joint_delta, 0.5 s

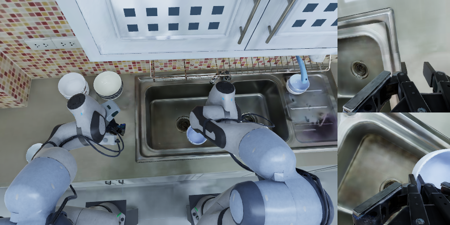R joints 38 -12 -42 -152 -5 134 -28, 372 -255 123, -17 7 -98, -48 86 15, 7. L joints -10 -17 4 -156 -18 136 14, 368 162 158, -7 -22 -97, 13 96 -23, 32. Camera 58 -53 1210, 35 -2 -93, -6 -100 0

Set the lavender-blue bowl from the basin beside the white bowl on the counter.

R540520562528608486698493 L437520426520430552372499
